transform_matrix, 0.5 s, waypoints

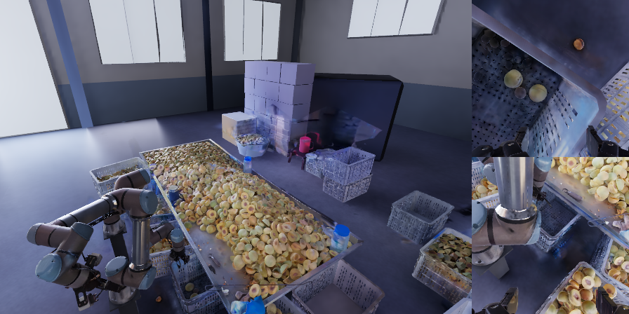R -8 -600 786, 45 19 -87, 65 -74 17, 87. L 371 -199 344, 7 22 -97, -56 82 15, 69. Camera 106 -1429 1685, 45 79 -41, 87 -50 0
right matrix: 0.616 0.647 0.449 -0.008 0.642 -0.743 0.190 -0.600 0.456 0.171 -0.873 0.786; gripper: 0.087
left matrix: -0.829 -0.555 0.071 0.371 -0.530 0.819 0.223 -0.199 -0.182 0.147 -0.972 0.344; gripper: 0.069

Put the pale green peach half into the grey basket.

right gripper: 0.088
left matrix: -0.943 -0.326 0.061 0.315 -0.302 0.919 0.253 -0.075 -0.139 0.220 -0.965 0.474
